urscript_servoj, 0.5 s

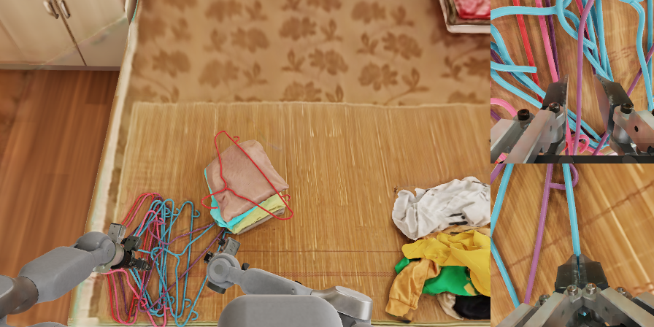R joints -33 85 -44 76 103 6 65, 391 142 20, 35 16 -92, -33 -90 -28, 5. L joints -13 -20 93 -90 -96 31 5, 339 365 75, 7 -28 -96, -21 -94 26, 24. Camera 16 48 1469, 46 0 -89, 2 -100 1
servoj([-0.5744, 1.4890, -0.7757, 1.3204, 1.7902, 0.1083, 1.1336]) # right
rq_move(242) # right
servoj([-0.2315, -0.3477, 1.6308, -1.5643, -1.6731, 0.5356, 0.0896]) # left
rq_move(186) # left

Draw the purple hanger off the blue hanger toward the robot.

rq_move(255) # right
servoj([-0.2096, -0.3797, 1.6368, -1.5359, -1.6853, 0.5087, 0.0899]) # left
rq_move(185) # left
